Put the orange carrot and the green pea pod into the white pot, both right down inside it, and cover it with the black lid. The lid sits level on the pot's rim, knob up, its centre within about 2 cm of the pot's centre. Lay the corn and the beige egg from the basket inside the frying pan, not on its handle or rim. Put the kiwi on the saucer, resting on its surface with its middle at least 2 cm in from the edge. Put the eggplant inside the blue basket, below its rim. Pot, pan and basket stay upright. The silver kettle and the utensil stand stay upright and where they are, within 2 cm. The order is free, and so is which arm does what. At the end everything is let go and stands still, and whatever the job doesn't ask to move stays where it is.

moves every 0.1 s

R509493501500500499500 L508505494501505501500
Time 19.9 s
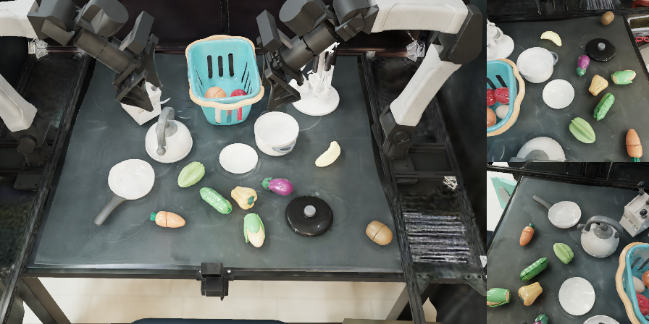C552 R511695450428569488486503599073 L450696451576565493491500400074

R518487502501500498500 L516510488502510503500
R536475505501500496500 L535522476504521505500
R552468507502500494500 L549531464505532507500
R553473508502501493500 L559540452506541506500
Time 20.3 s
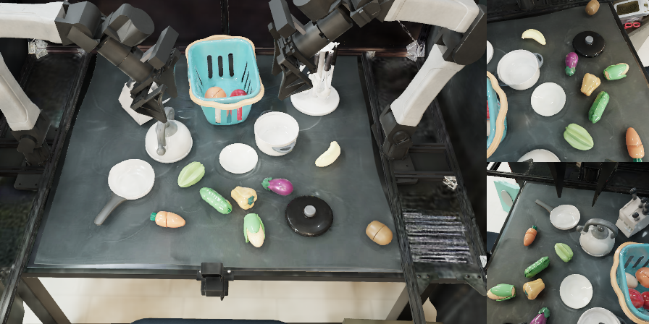C552 R518685451427567488486502599073 L461703446568571483473502404074

R548483507502501492500 L562543446506546504500
R534501506502501490500 L562542443505548500500
R522512504502500489500 L562541442504549497500
R513515503502500491500 L560543444503550494500
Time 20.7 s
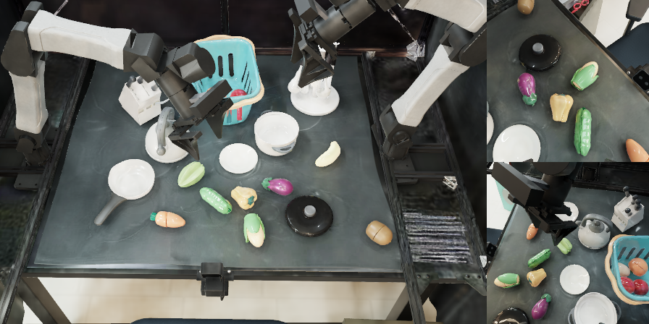C552 R527680452428569489487502599073 L483718430552575459434504425074

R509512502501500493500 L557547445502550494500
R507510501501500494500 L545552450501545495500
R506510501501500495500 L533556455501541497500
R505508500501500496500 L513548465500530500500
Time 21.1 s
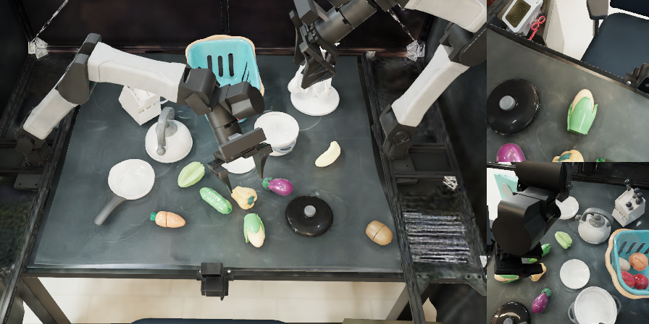C552 R528681452430571489487502599073 L502734416537572442410511458074

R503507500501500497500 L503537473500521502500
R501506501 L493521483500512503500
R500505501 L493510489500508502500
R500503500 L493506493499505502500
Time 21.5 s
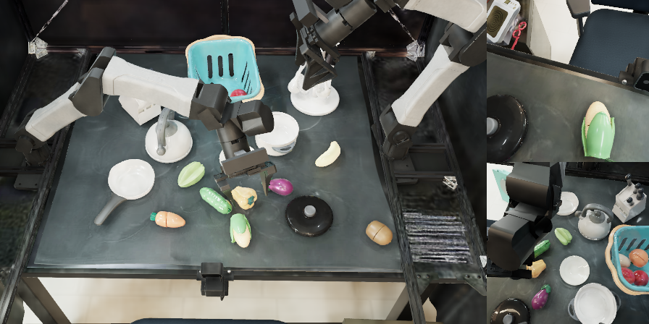C552 R529682452431572490487502599073 L503739411530572438406512469074

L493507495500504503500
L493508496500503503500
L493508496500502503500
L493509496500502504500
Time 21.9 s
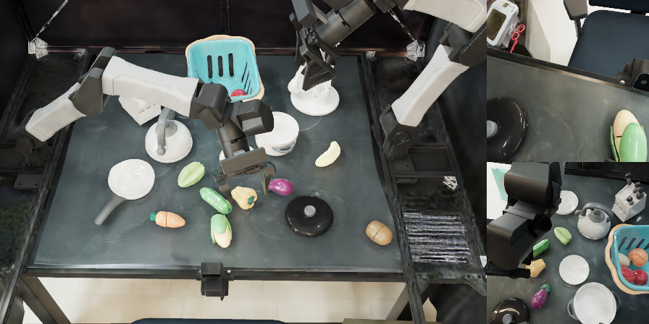C552 R529682452432572490487502599073 L503739411529572437405512470074

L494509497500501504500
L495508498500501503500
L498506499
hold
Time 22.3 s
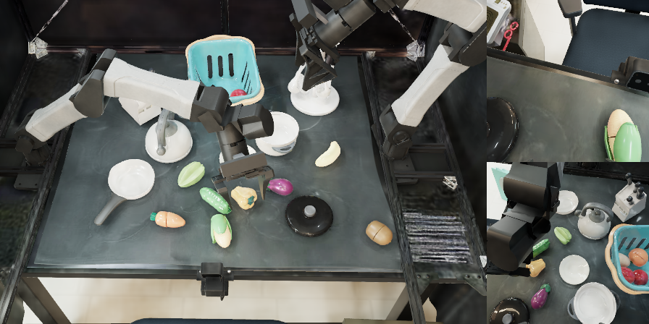C552 R529682452432572490487502599073 L501741410526573436405509471074

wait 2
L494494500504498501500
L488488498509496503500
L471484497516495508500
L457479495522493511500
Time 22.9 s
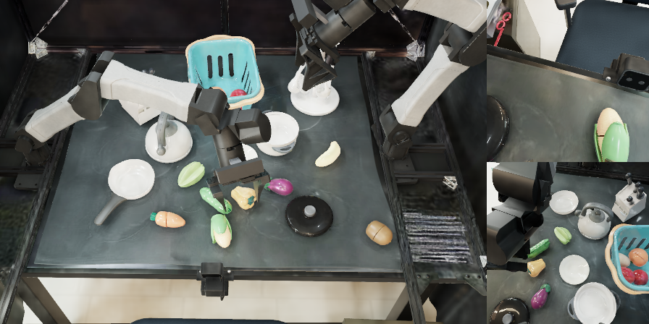C552 R529682452432572490487502599073 L498740409524577441404508472074

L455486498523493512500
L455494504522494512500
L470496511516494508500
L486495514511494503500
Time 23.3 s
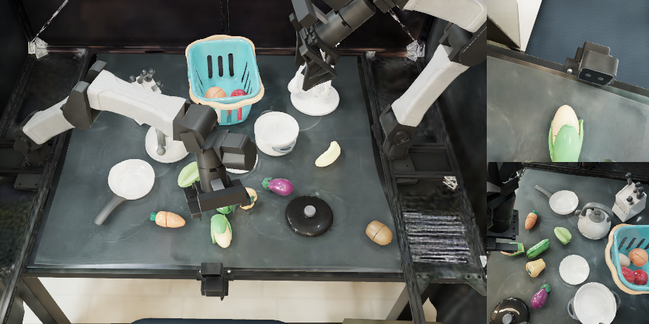C552 R529682452432572490487502599073 L484741403512590458404500474074

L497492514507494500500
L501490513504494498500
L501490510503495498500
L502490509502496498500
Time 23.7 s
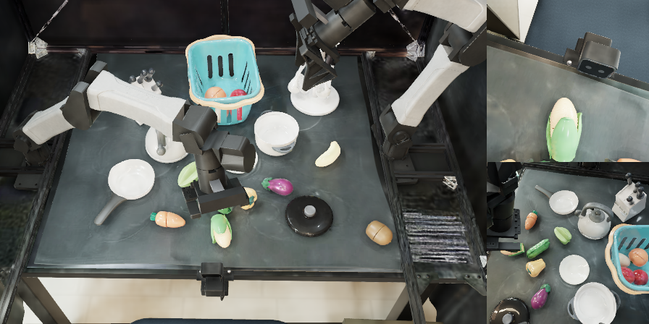C552 R529682452432572490487502599073 L483742404512592462404500472074

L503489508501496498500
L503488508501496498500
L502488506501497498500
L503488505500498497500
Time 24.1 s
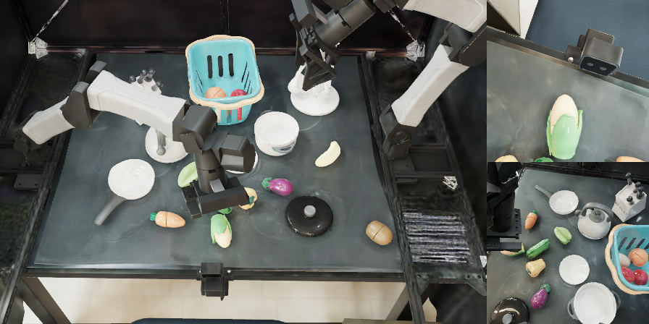C552 R529682452432572490487502599073 L483742405512592463405500470074

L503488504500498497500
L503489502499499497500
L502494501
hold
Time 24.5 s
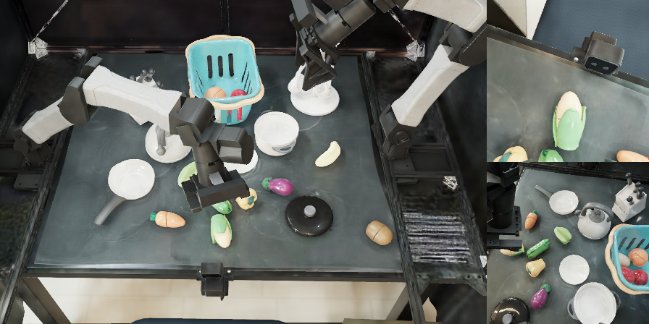C552 R529682452432572490487502599073 L484738407515592463405503468074

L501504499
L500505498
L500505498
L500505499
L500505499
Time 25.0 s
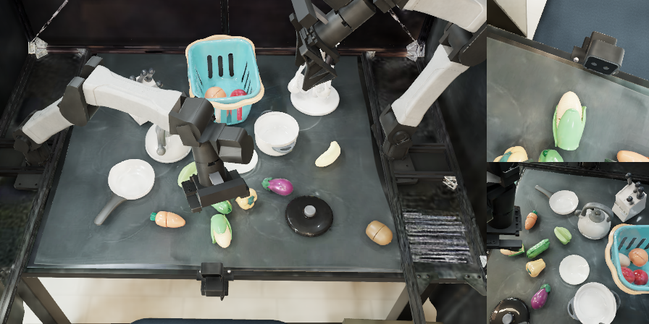C552 R529682452432572490487502599073 L484738407515592463405503468074

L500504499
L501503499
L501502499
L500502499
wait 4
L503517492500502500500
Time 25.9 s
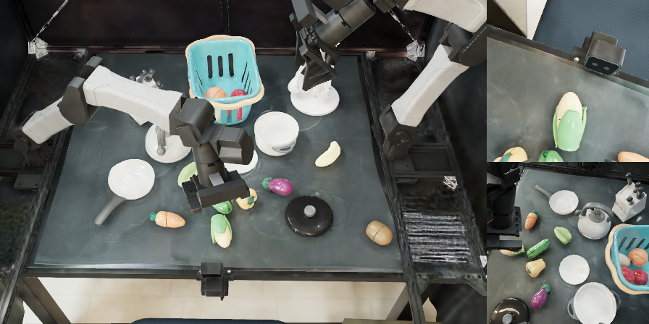C552 R529682452432572490487502599073 L484739406516592463405503468074

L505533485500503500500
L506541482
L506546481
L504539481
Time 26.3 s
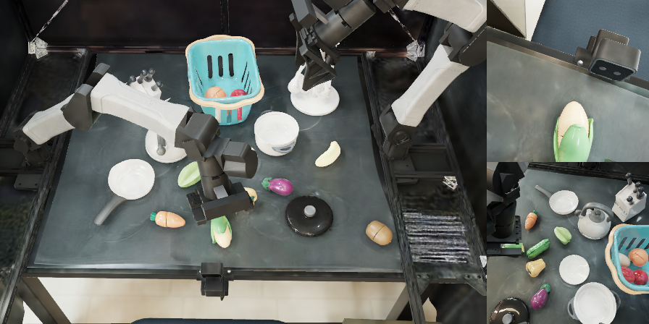C552 R529682452432572490487502599073 L486748404515592463405503470074

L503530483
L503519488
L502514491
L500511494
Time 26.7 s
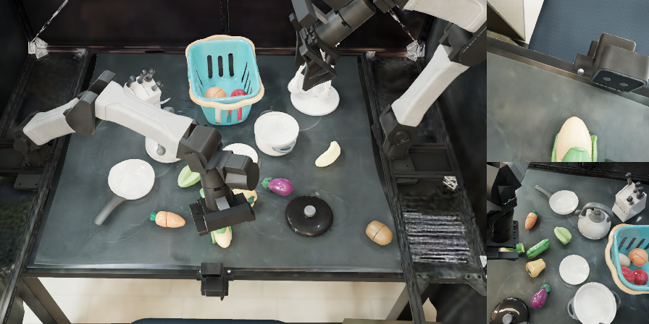C552 R529682452432572490487502599073 L487752401516591462405504471074

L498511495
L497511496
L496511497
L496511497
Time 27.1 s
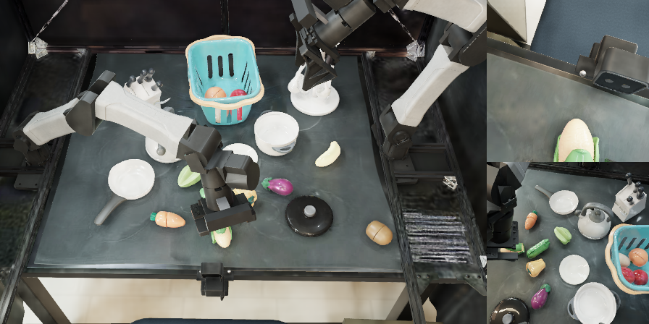C552 R529682452432572490487502599073 L488752401516591462405505470074

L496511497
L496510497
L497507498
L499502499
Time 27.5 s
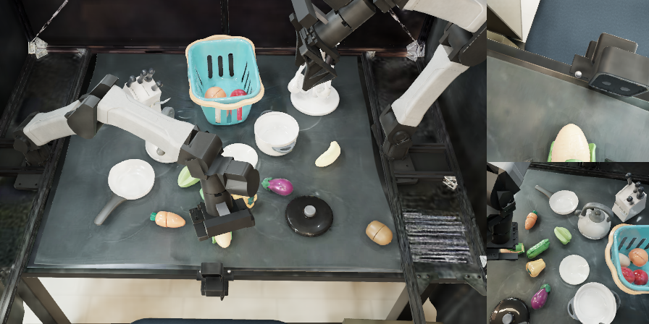C552 R529682452432572490487502599073 L487755399514592462404503471074

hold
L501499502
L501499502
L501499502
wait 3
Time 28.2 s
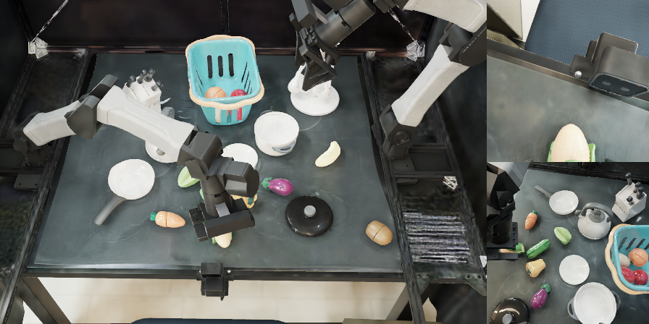C552 R529682452432572490487502599073 L487755400514592463405503470074

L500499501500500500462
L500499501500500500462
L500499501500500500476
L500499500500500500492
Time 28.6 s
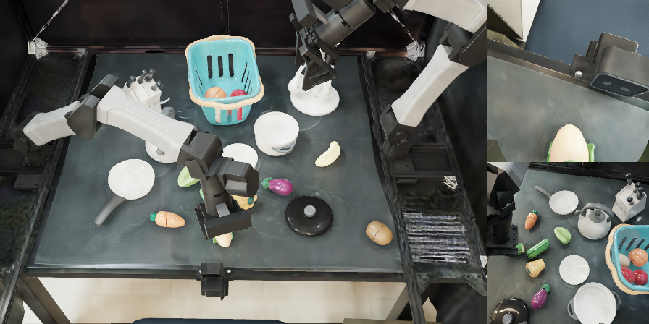C552 R529682452432572490487502599073 L487755400515592463405503470044

L500499500500500500493
L500499500500500500493
L499491501
L499483502
L496469505
L495457506500500500490
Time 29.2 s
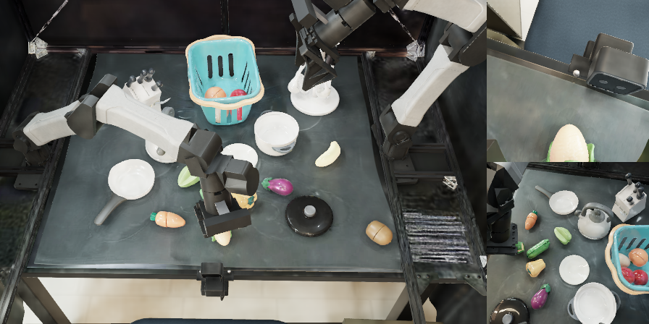C552 R529682452432572490487502599073 L486752400514592463404502470044

L480453514501491504490
L466452522503482507490
L452461530503469508490
L447466533503460506504
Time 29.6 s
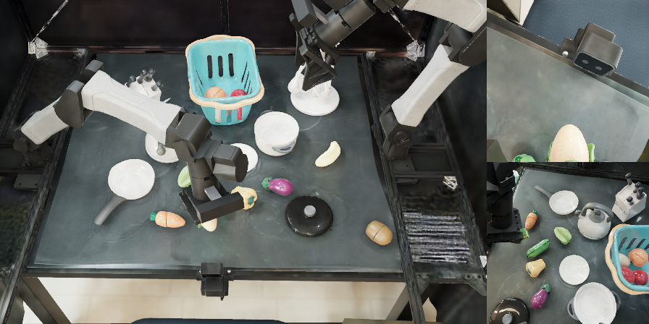C552 R529682452432572490487502599073 L475744406511595470411496455043

L449471533502454502500
L458473529500451497490
L464477527499450494490
L465480527498449492490
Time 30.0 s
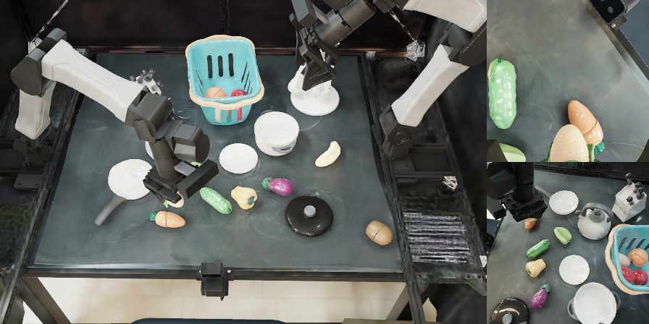C552 R529682452432572490487502599073 L455739417517597482439496421043

L465483527498448490504
L463485527498448490500
L462488526497448489490
L462490526497448488490
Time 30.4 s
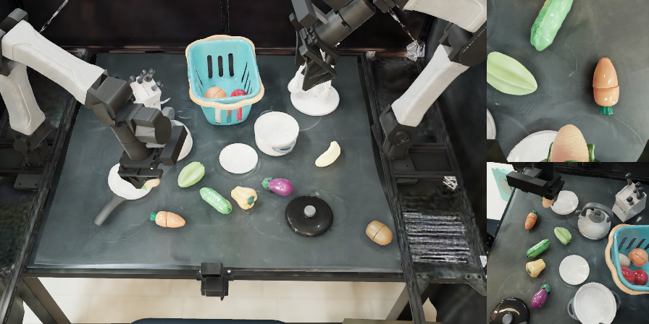C552 R529682452432572490487502599073 L438738427528596495483500401043

L469497522497454488504
L477502518497461489500
L492505509497473491490
L501506503497483493490
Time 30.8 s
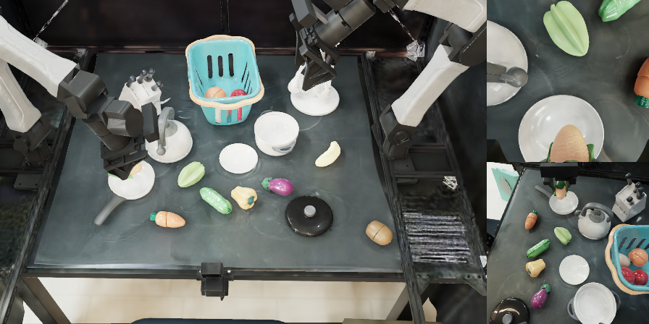C552 R529682452432572490487502599073 L428740434534594507519501402043

L507501498497491493504
L508498496498496494500
L507495497498498495500
L505494497499499496490
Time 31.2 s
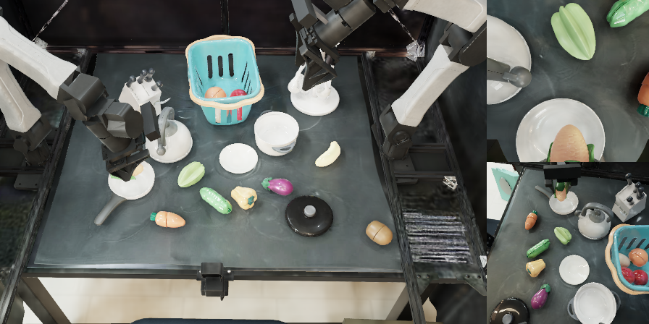C552 R529682452432572490487502599073 L429741434536593508524499403043

L504495497499499496490
L503495498499499496490
L503495498499500497504
L502496498
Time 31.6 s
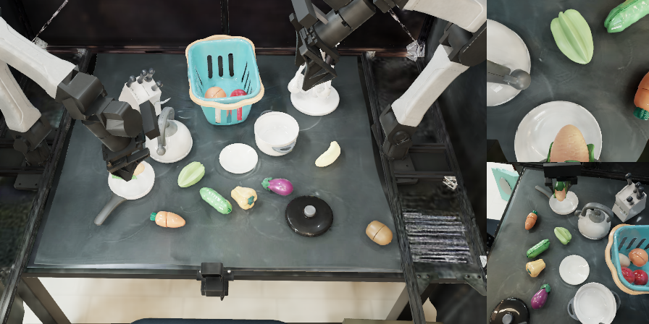C552 R529682452432572490487502599073 L430740433538592508525498403043

L500498499499500499490
hold
L500500500500500500504
hold
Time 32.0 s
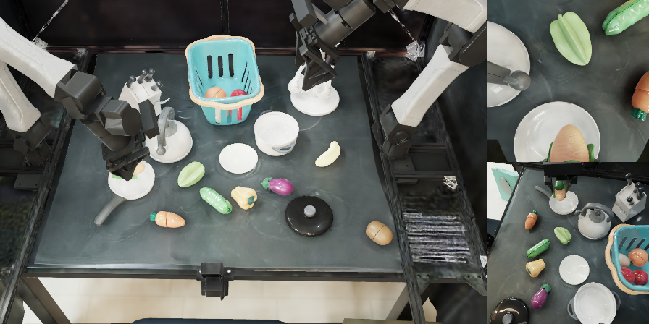C552 R529682452432572490487502599073 L430740433539592507525497403043

L499501500500500501490
hold
L500508499500500501504
L501515499
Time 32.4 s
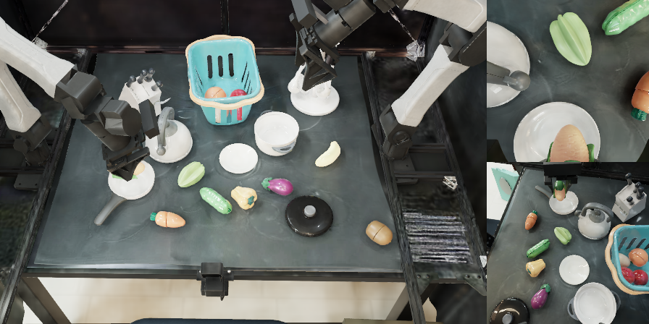C552 R529682452432572490487502599073 L430740433539592507525497403043

L501525498500500501490
L502533498
L504531497
L506525497499500499504
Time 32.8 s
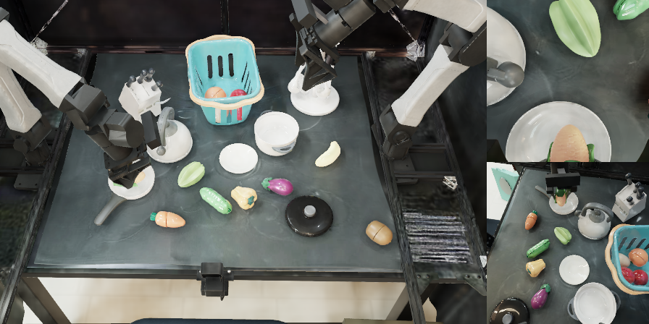C552 R529682452432572490487502599073 L429749434537593508525499403043

L508515496
L508510496498500498490
L506506497
L503505498499500500504
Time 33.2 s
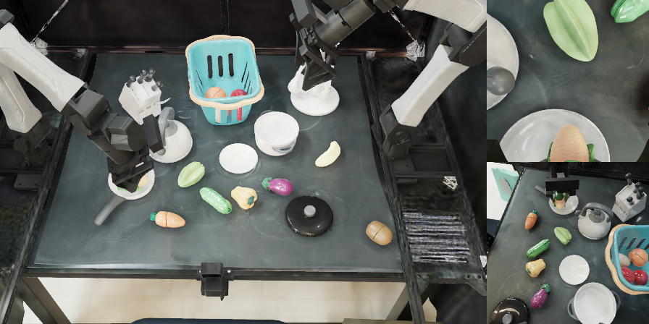C552 R529682452432572490487502599073 L431751433539592507525497403043

L501505499
L500505500500500501490
L499505500
L498504500500500502504
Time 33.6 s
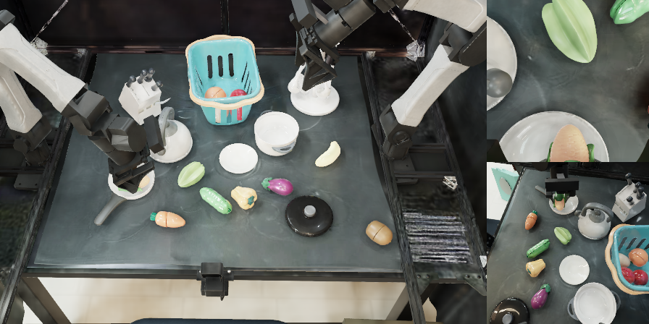C552 R529682452432572490487502599073 L431752433540592507525497403043

L498503500
L499501500500500501490
hold
L499500500500500500514
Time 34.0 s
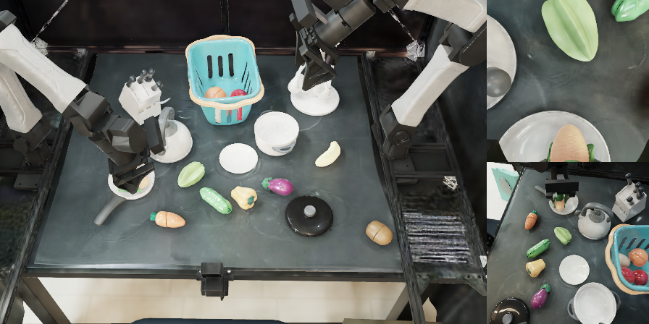C552 R529682452432572490487502599073 L431752433539592507525497403044

L500500500500500500511
L500500500500500500508
hold
hold
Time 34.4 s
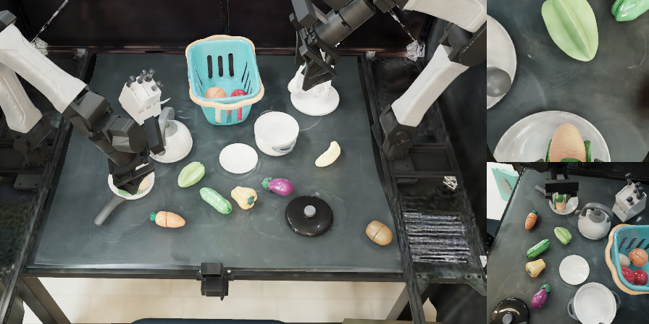C552 R529682452432572490487502599073 L431752433539592507525497403052

hold
hold
R505507493498503496494 L499491500
R511514486497506493494 L499483501
R524531471494512485500 L499468501
